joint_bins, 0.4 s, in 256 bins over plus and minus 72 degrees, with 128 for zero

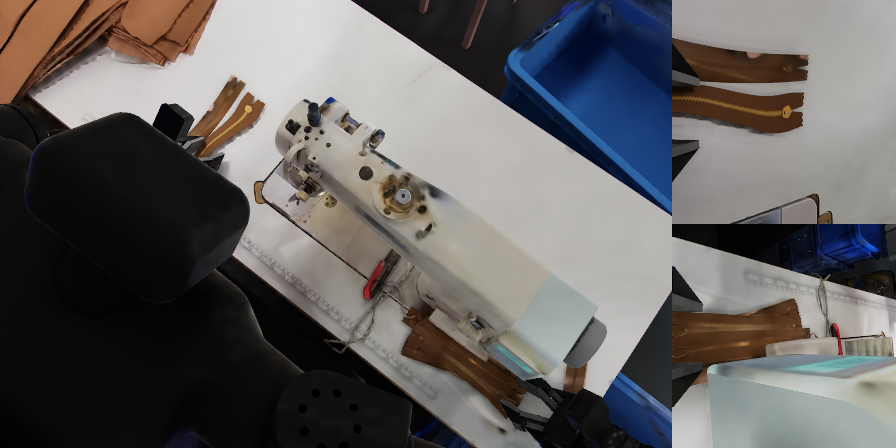R joints -69 -70 150 -54 -66 -67 54, 227 -440 46, -1 77 -64, 100 -5 -8, 38. L joints 44 46 -15 -135 46 20 42, 242 225 19, 69 -1 -72, -1 -100 0, 41. Camera 49 -217 1093, 21 16 -97, 62 -79 0

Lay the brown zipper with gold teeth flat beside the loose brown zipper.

133 132 124 135 118 129 139 90 127 128 127 129 128 128 128 67
